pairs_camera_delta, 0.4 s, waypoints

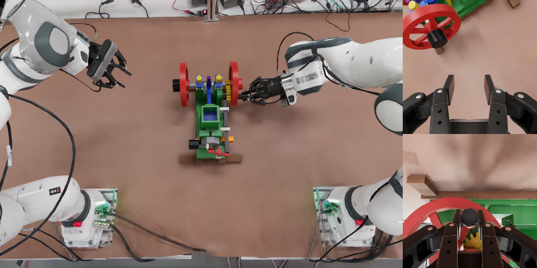R 192 -168 1071, -81 19 56, 0 95 -33, 24. L -274 -195 861, 45 30 84, -46 89 -7, 43. Camera 1042, -3 -33 -94

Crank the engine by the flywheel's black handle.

R: position x=+1 y=+3 z=-2 rotation rx=+0.0 ry=-0.2 rz=-0.5 grip=-24 | L: position x=+0 y=+0 z=+0 grip=-1
